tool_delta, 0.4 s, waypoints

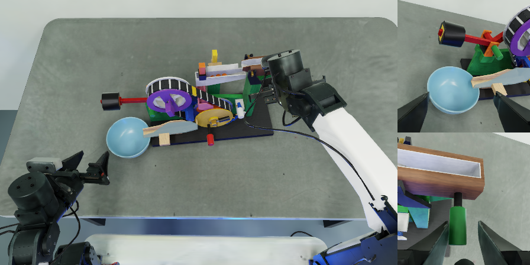R 200 612 421, 11 72 69, 97 -24 9, 29. L -260 650 246, 26 44 86, 95 -29 -13, 69. Camera 851, -1 90 43, 100 1 0

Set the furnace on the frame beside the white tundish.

R508495489503504501501 L500500500500500500501
